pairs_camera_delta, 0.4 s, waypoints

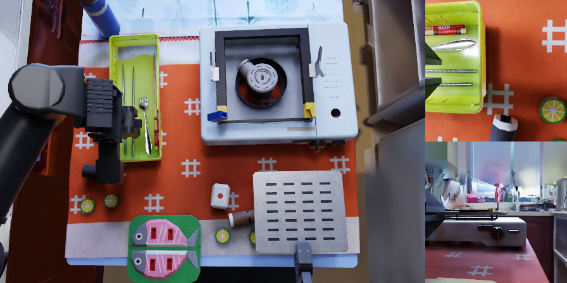R 175 215 703, -1 -98 20, 3 20 98, 3. L -191 -21 823, 2 17 98, -100 5 1, 15. Camera 843, -2 -19 -98

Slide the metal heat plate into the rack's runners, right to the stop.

R: position x=-48 y=-78 z=-6 rotation rx=+0.5 ry=-0.6 rz=-1.2 grip=-3 | L: grip=+1
